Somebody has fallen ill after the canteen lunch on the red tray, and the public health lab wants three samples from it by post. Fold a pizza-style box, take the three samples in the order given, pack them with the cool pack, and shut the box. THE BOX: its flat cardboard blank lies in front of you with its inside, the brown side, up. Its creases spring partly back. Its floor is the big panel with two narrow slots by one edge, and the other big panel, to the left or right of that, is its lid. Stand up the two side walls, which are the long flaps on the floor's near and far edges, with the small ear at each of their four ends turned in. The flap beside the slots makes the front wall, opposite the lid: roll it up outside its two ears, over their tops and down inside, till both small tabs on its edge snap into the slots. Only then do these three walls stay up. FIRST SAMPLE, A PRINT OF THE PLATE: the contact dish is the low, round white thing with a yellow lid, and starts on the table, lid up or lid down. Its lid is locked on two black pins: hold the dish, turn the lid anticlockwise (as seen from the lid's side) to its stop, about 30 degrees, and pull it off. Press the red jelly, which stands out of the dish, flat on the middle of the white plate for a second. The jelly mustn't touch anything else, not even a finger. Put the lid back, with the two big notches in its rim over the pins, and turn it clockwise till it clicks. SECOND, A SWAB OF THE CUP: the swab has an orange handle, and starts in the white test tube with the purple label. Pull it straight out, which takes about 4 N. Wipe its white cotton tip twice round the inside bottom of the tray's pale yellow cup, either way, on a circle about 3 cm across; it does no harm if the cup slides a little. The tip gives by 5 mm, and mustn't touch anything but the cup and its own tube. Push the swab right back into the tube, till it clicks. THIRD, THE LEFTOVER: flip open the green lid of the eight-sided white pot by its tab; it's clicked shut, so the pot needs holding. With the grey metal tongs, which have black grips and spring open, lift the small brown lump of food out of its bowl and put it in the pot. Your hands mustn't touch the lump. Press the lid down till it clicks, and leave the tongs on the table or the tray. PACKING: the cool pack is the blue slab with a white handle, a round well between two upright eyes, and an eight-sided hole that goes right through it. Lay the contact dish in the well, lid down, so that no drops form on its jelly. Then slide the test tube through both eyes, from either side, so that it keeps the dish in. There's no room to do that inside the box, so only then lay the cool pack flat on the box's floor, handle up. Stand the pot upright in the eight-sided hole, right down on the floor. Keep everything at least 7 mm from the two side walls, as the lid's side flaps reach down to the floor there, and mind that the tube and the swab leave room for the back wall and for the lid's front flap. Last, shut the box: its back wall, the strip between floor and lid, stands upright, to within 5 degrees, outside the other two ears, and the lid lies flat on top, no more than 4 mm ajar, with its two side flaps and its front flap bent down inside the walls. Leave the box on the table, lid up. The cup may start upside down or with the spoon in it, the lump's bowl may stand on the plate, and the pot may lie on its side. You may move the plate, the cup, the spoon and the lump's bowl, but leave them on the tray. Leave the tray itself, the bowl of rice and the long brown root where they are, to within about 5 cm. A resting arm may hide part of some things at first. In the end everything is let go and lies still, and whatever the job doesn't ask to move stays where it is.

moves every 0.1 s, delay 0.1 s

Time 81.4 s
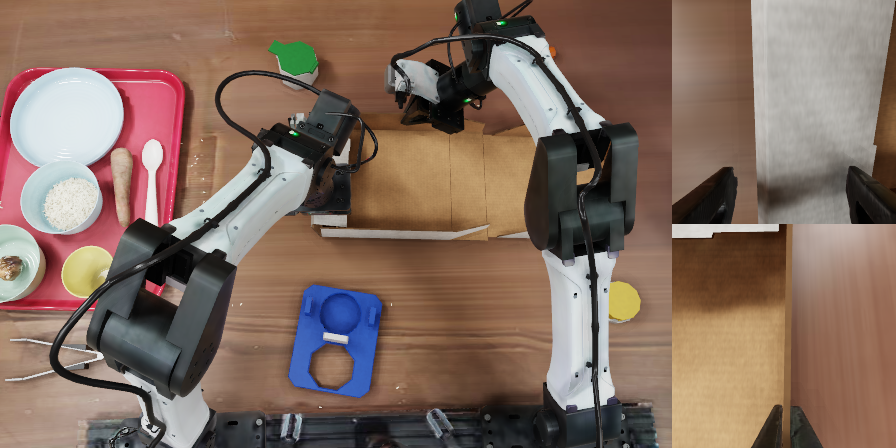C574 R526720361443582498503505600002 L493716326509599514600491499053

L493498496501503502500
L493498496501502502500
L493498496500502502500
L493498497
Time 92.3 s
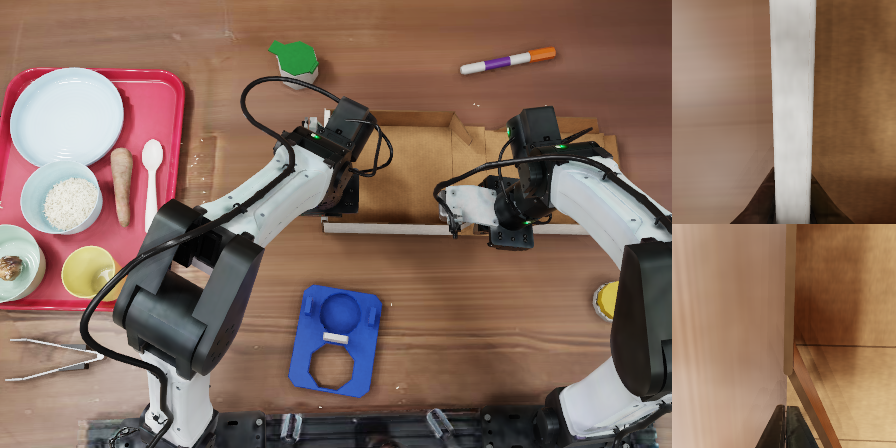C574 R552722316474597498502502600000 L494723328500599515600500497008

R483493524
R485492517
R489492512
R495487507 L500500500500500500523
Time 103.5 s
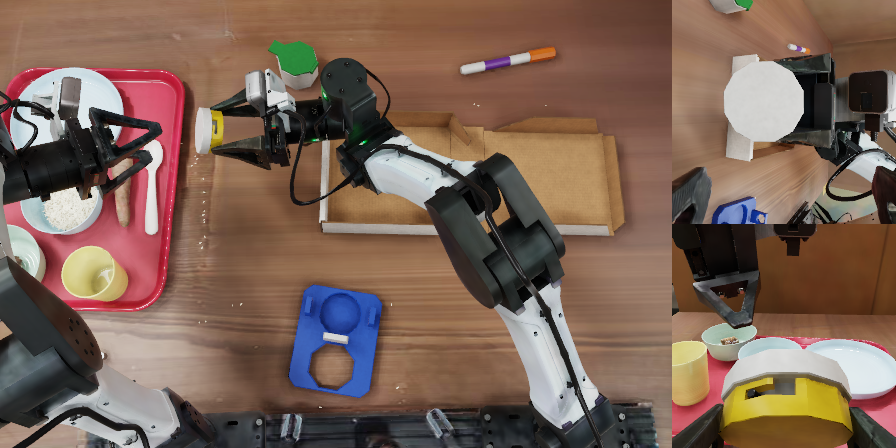C574 R456684339401502490490501599055 L441673331581540543541409506077

R494487493501496502490
R495491494501497501490
R497494497
R500497499
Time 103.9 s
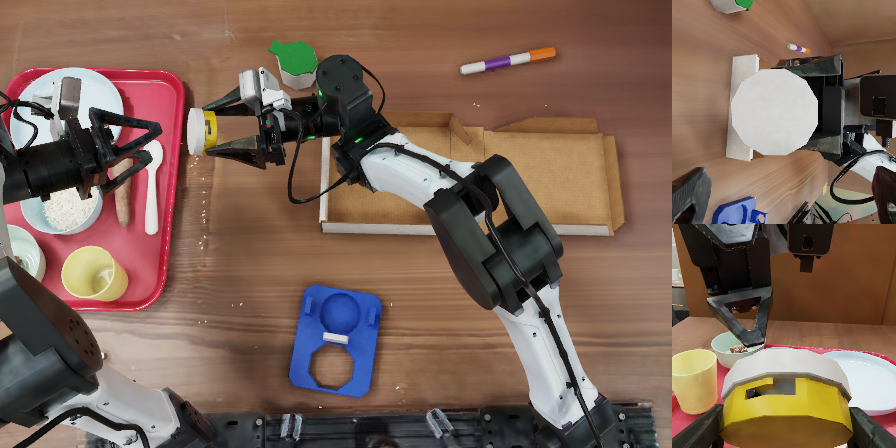C574 R455681338401500486486500599055 L441673331581540543541409506077

R501498501
R501498501
R501498501
R501498501
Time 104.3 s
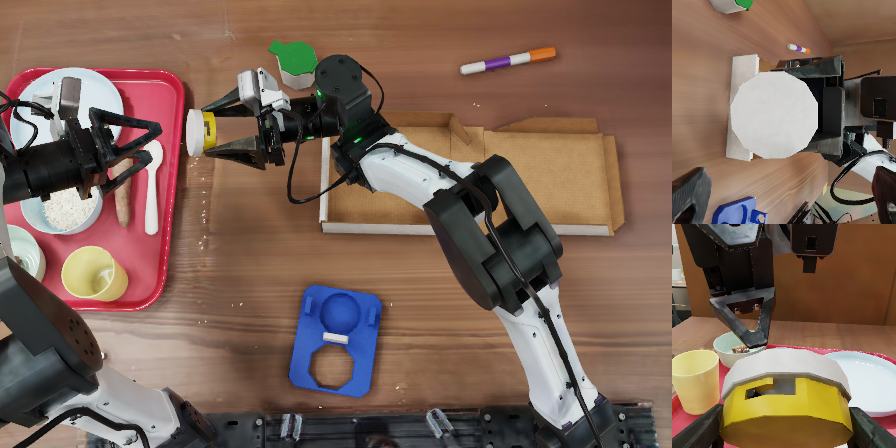C574 R455681337401501486486501599055 L441673331581540543541409506077

R501498501
R501497501
R501498501
R501497501
R501497501
R501497501
R501497501
R500498501
R500498501
R501498501
R501498500
R500498500 L501507505499500499500
R500498500 L502513510499500498500
R500498500 L510516513498500497500
R500498500 L519519513496500496500
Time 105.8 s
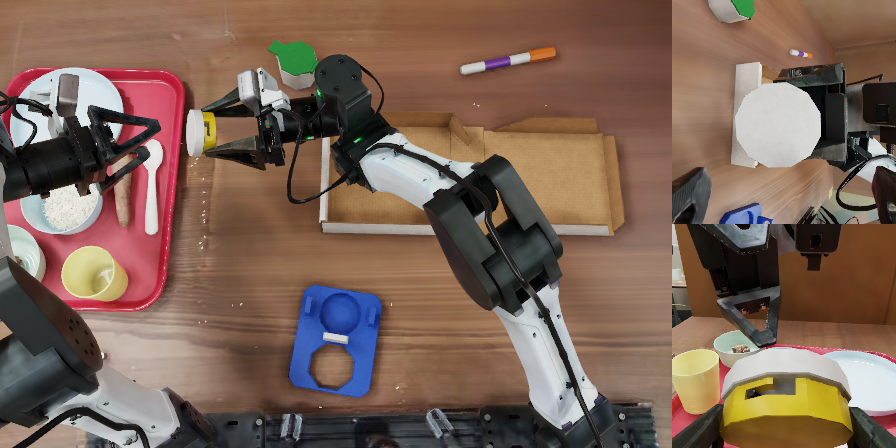C574 R455682337401501486486501599055 L440674333580540545544410503077

R500498500 L528519512494500495500
R500498500 L531515511493500494500
L527509508493499494500
R500498500 L523505506494499495500
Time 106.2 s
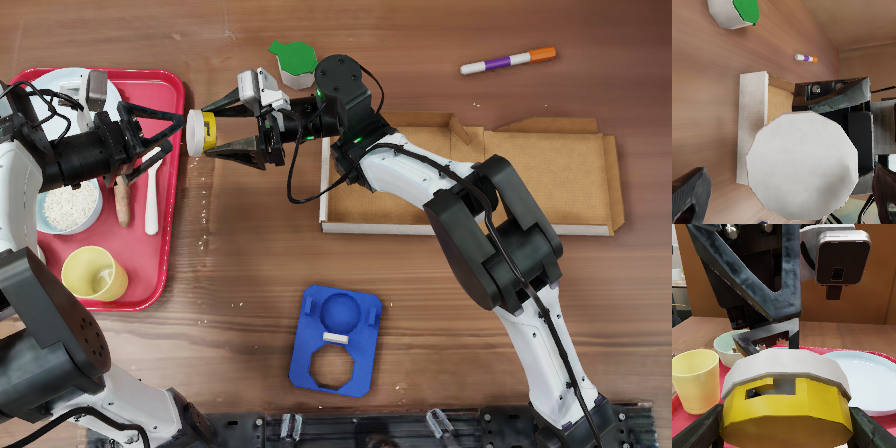C574 R455682337401501486486501599055 L446681338580540545544410502077

L516502502494499496500
L510501499495500496500
L506500499496500498500
L505500499
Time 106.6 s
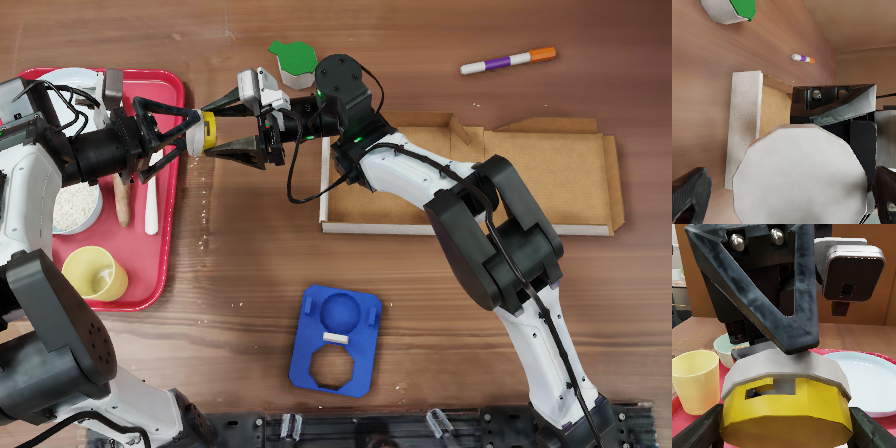C574 R455681337401501486486501599055 L450681339580539545541409506077

L505500499499501499460
L505500499499501499460
L504501499499501500460
L503502499499501500460
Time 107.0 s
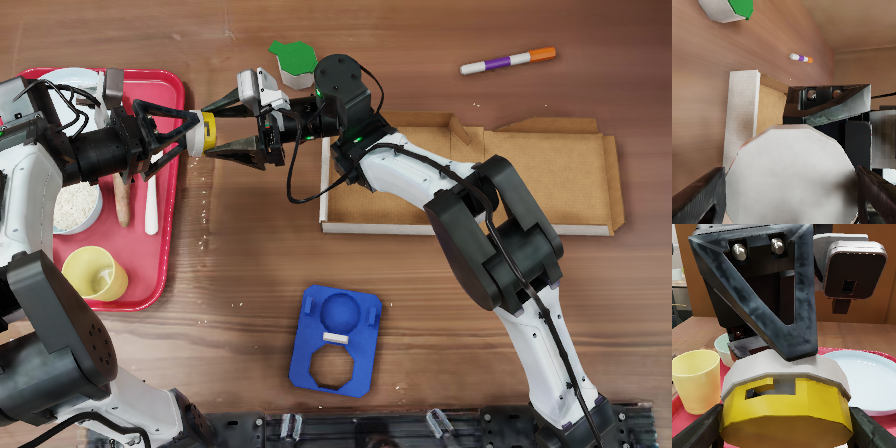C574 R455681337401501486486501599055 L450681339581538545540409506060

L503502499499501500460
L503502499
L503502499
L502501500492498499490
L502501500486494498490
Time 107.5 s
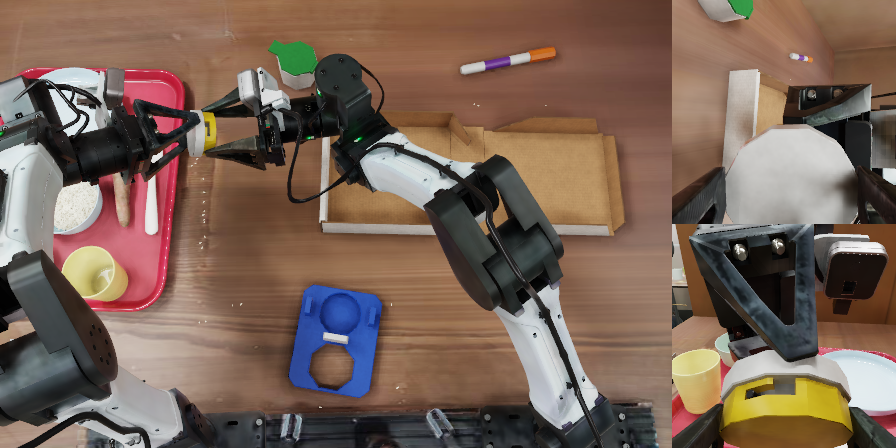C574 R455681337401501485485501599055 L451681339581539544540409507060

L501501501480492497490
L501501501477490497490
L501501502476489496490
L501500502475489496490
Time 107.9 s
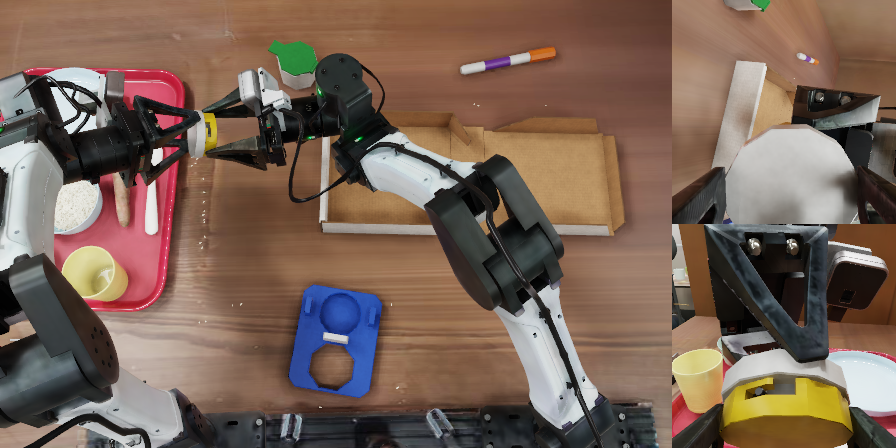C574 R455681337401501485485501599055 L451681339579544543536410524060

L501500502474489496490
L501500502475489496490
L501501503475489496490
R499501502 L501501503475489495490
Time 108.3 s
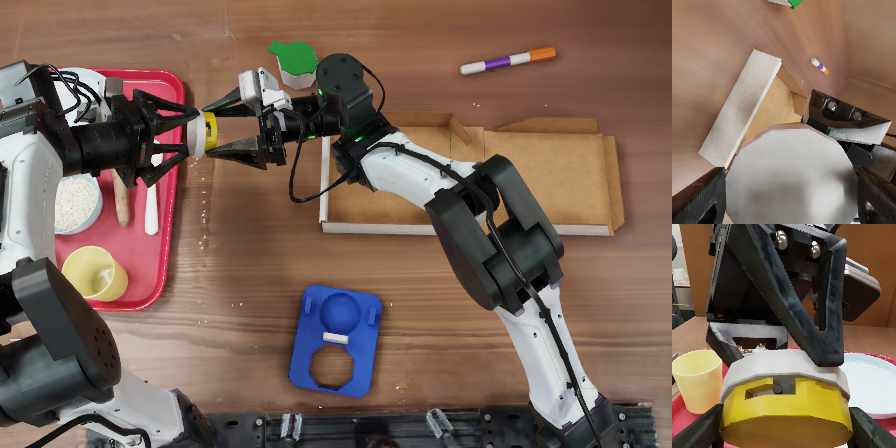C574 R455681337401500484484500599055 L451681338575553540530420551060

R499501502 L501501504482492495490
R499502502 L501502504489495495490
R499502502 L502502504498499496490
R499502502 L502502504504502497490
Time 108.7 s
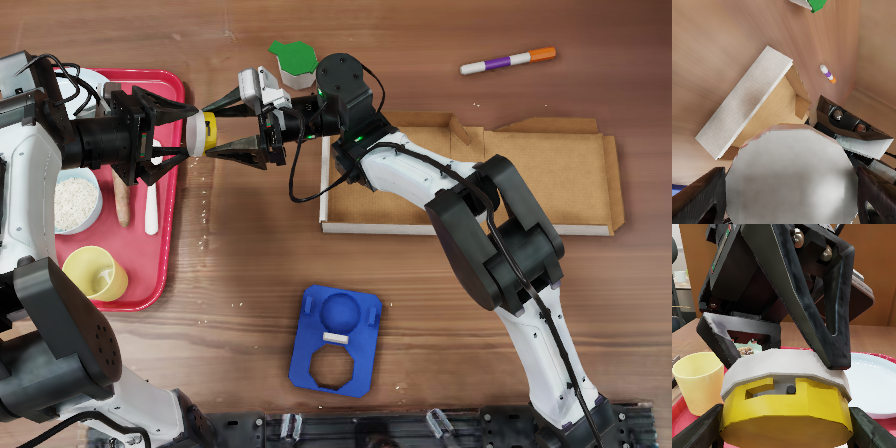C574 R455681337401500484484502599055 L450681338573557538527425560060

R499502502 L499501503504502497490
R500502501 L497500500502502496490
L495499499501501496490
L492498500501501496490
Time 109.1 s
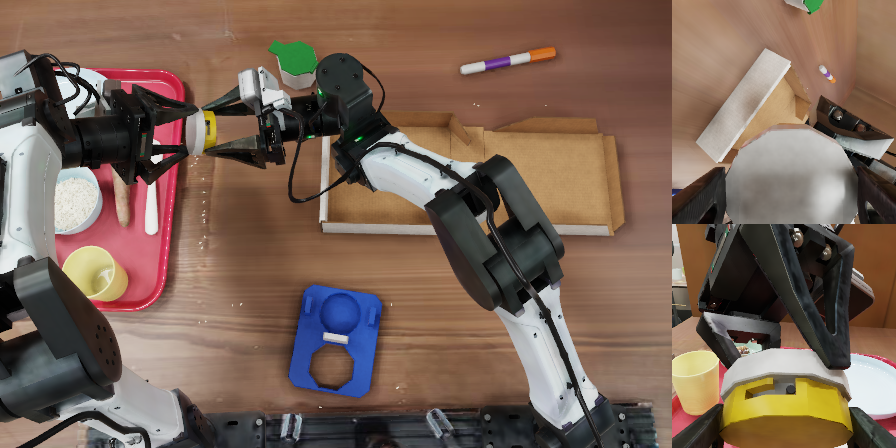C574 R455681337401500485485499599055 L450681339573556538529424558060

R501502501 L489496501500500496490
R501501502 L488494502501500496490
R502501502 L487493504502500497490
R502501503 L487492504502500497490
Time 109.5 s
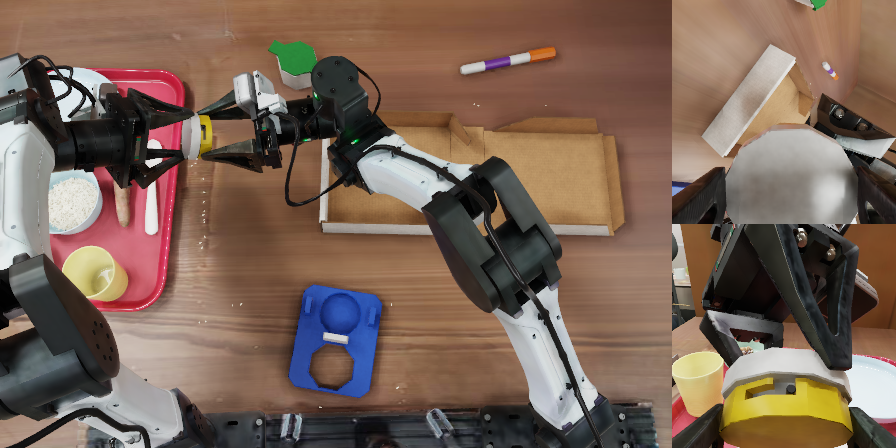C574 R454681336401500484484499599055 L449680337574557536529424559060

R503501503 L486492504502499497490
R503502504 L484491505503499497490
R504502504 L485492505503498497490
R504502504 L488493506503499497490
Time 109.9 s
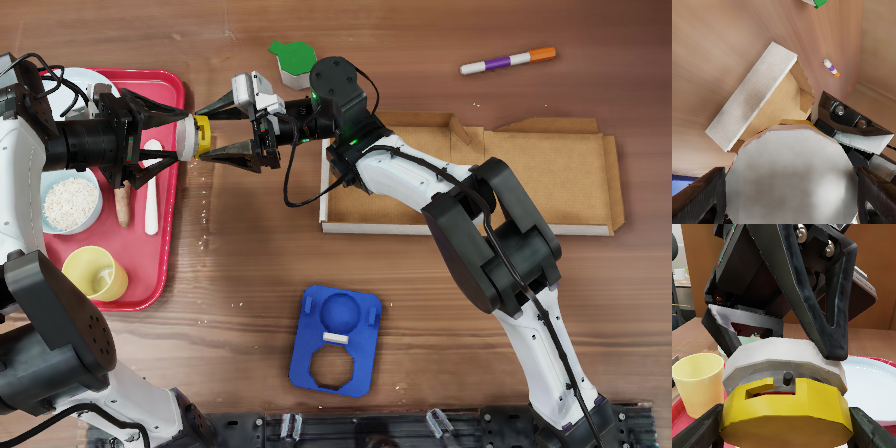C574 R454680337401500487487499599055 L447680336574557535529425560060

R502502497 L491493508504499497490
R498502491499495500490 L491494509504499497490
R497502489499495500490 L491494509504499498490
R497502490499495500490 L491494509504499498490
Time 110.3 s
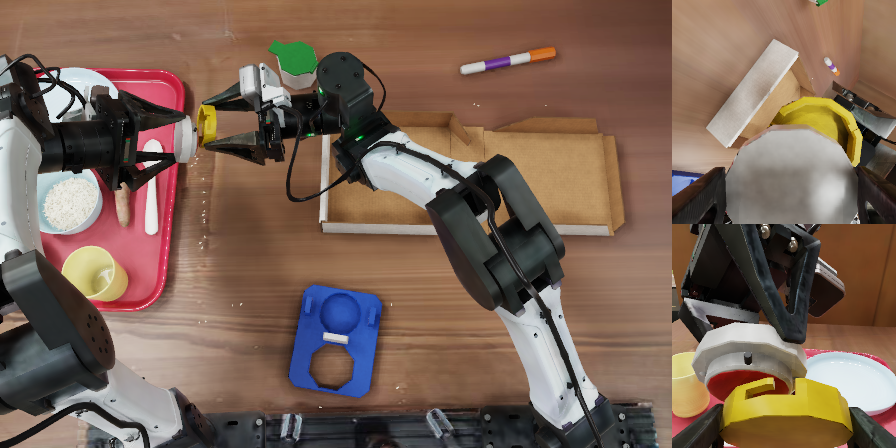C574 R455680339401500489489500599055 L447679336575556535529425560060

R498502492499496500490 L492495507504499498490
R499502494500497500490 L496497504502499498490
R499502496 L498499502
R499502497 L500499501
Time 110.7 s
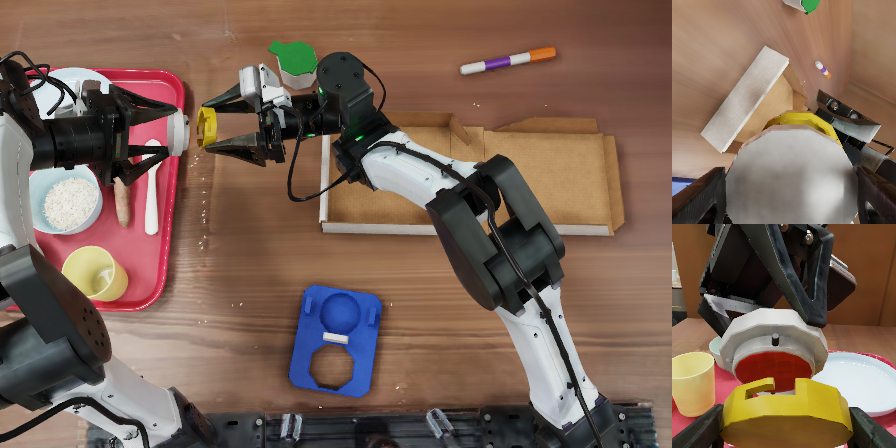C574 R455680338401500487487500599055 L445678338576554537526423558060

R499502498
R499502498
R499503499
R499503499
R499503499
R499503499
R499503499
R500503500
